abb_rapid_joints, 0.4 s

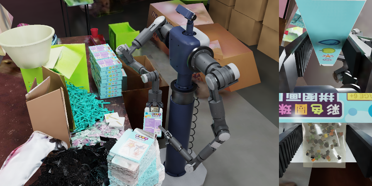R joints -30 107 3 -82 63 103 32, 217 -3 63, -5 -11 -99, 91 -42 0, 55. L joints -72 -86 107 -49 -136 89 44, 215 107 -2, 39 -84 38, 23 49 84, 35. Camera 869 1473 1329, -28 -78 -56, -94 34 0
T_ROB_R: MoveAbsJ [-30.4,106.6,3.1,-82.1,62.7,102.7,31.6], vmax, fine, tool0;
T_ROB_R: g_MoveTo 54.6;
T_ROB_L: MoveAbsJ [-72.2,-86.3,107.0,-49.4,-136.0,89.1,43.9], vmax, fine, tool0;
T_ROB_L: g_MoveTo 34.6;

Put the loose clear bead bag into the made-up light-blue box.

T_ROB_R: MoveAbsJ [-31.1,106.9,3.6,-81.5,62.1,103.0,31.0], vmax, fine, tool0;
T_ROB_R: g_MoveTo 69.6;
T_ROB_L: g_MoveTo 31.8;
